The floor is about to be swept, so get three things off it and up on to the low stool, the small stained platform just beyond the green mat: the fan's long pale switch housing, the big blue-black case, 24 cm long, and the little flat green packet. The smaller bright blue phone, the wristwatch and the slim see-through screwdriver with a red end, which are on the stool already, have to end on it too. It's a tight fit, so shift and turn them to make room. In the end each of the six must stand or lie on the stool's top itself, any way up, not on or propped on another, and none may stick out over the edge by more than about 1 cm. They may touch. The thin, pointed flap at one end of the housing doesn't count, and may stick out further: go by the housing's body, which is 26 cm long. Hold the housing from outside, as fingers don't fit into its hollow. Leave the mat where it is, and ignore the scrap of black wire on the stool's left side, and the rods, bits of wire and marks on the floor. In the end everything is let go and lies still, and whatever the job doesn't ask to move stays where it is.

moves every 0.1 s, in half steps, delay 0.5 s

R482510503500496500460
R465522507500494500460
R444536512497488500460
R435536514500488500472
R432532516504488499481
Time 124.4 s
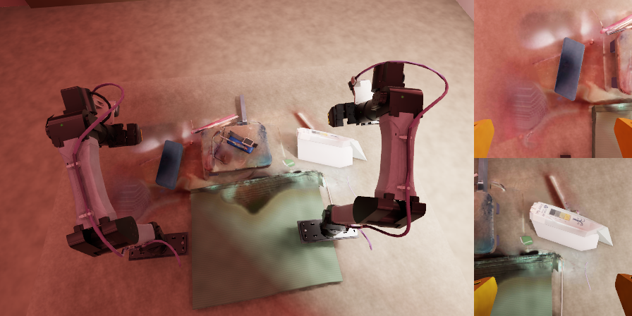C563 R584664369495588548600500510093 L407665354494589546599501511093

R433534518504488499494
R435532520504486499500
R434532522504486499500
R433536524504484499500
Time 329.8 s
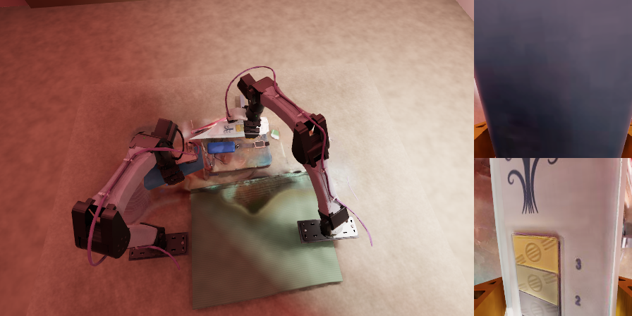C563 R506720395476597499491499600075 L440709347499598521540519410081

R500500500500500500507
hold
hold
hold
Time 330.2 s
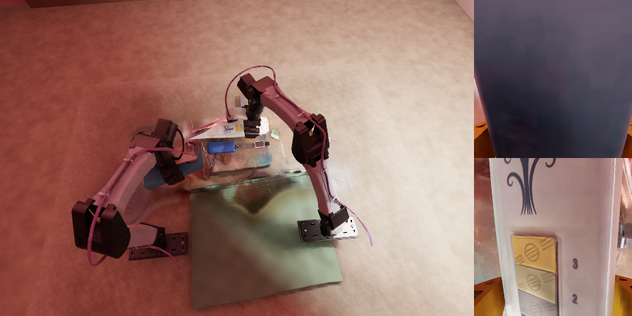C563 R506719395476597499491499600075 L440709347499598521540519410081

hold
R500498500500500500511
R500498500500500500511
R500500500500500500506
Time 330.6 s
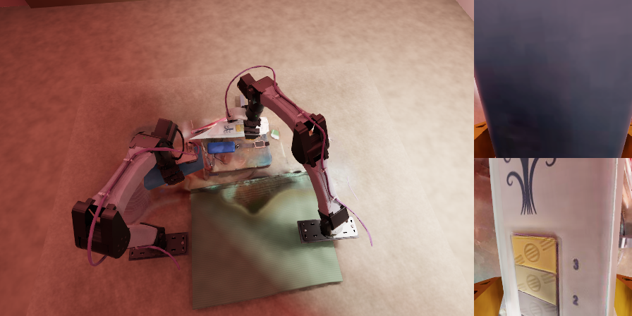C563 R506720395477597499491499600081 L440709347499598521540519410081

hold
hold
hold
hold
hold
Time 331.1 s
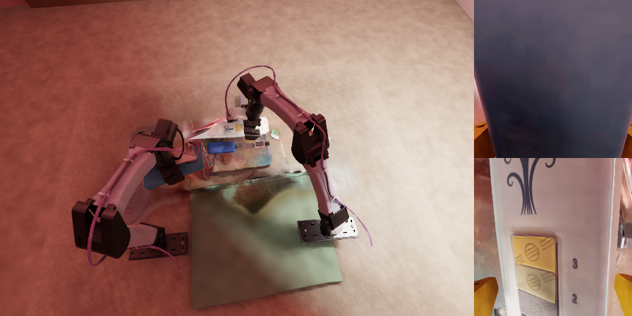C563 R506719395476597499491499600092 L440709347499598521540519410081

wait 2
R503486500503500500500
R504472499504500502500
R510446500506500505500
R514420499510502507500
R522392499510512510500
R530368497511522512500
R543366497512528513500
R555380496510532513500
R568410496507536512500
R579442495500538510500
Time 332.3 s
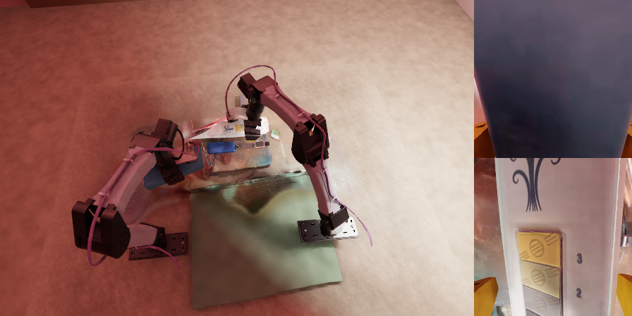C563 R507718394477597498492500600092 L440709347499598521540519410081

R583466497499540508500
R578470506502542509500
R574472512506542511500
R570470517511542512500
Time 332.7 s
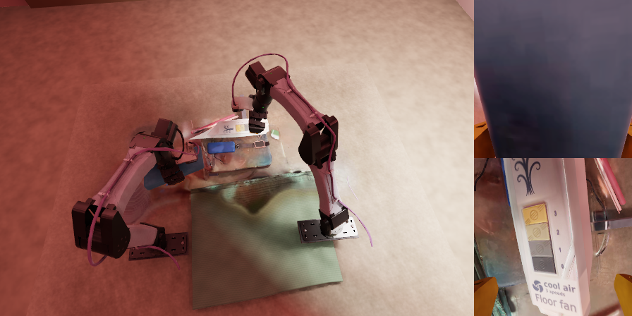C563 R513702395472596506507496600092 L440709347499598521540519410081

R566480520512542513500
R564488524515542514500
R555504529517540512471
R549514531518540511471
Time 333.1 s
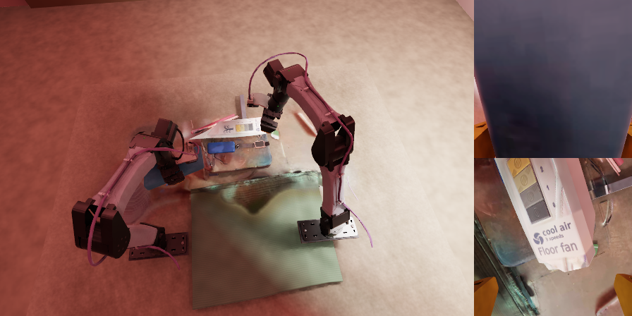C563 R527703394474597505528503596092 L440709347499598521540519410081

R538518534521536511483
R532512536523532510500
R522494536523524507500
R518486537523518507500
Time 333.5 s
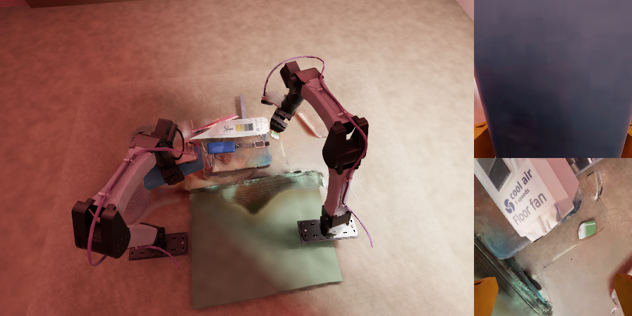C563 R539706395474596509548505588079 L440709347499598521540519410081

R517482532522516506500
R518486524521514504500
R519484521518512504500
R516480521520510503500
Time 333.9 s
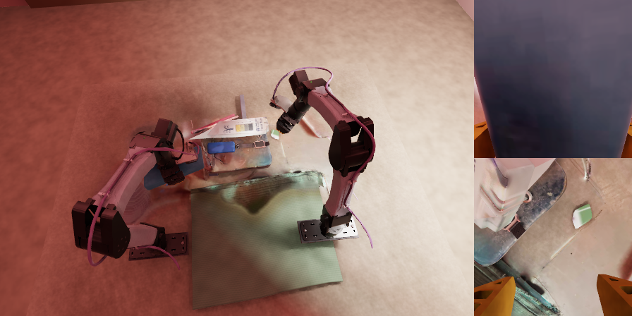C563 R544715397474596513561506579063 L440709347499598521540519410081

R517478522520510503500
R515478519518508504500
R516478518517508502500
R516478518517506502500
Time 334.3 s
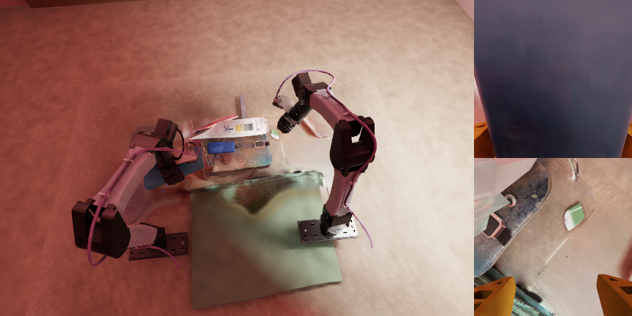C563 R546718399473595516566506575063 L440709347499598521540519410081

R514478515517506502500
R511476514516504501500
R507472512516504501500
R507470512516502501500
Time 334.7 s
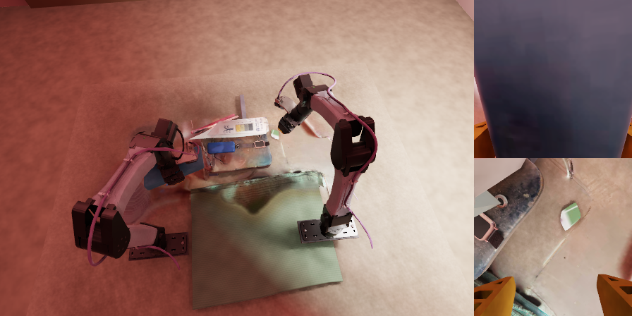C563 R548719400473595518569505573062 L440709347499598521540519410081

R507470512516502501500
R507470512516502501500
R507472512516502501500
R507480510510502500500
